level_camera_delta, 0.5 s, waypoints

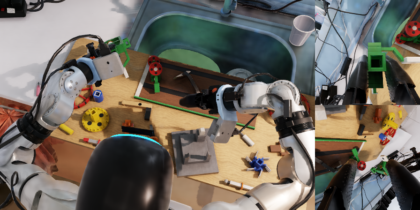R 77 695 379, -68 68 28, -74 -63 -24, 44. L -107 673 506, 51 37 78, 33 75 -57, 20. Camera 860, 0 88 47, 100 0 0

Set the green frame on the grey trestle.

R406466560534488561501 L492460473472496428480
